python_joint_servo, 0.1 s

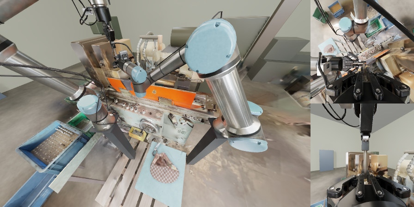R joints 156 -51 90 -219 -114 180, 305 326 663, 74 67 0, 67 -74 0, 12. L joints 47 -113 91 -68 -90 4, 305 326 755, 0 0 -100, 74 67 0, 12. Camera -337 0 881, 70 8 -71, 7 -100 -4
right.servo_j([2.730, -0.883, 1.564, -3.819, -1.986, 3.143])
right.gripper.move(0.012)
left.servo_j([0.813, -1.971, 1.583, -1.183, -1.572, 0.074])
left.gripper.move(0.012)

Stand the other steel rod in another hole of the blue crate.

right.gripper.move(0.044)
left.servo_j([0.813, -1.971, 1.583, -1.183, -1.572, 0.076])
left.gripper.move(0.000)
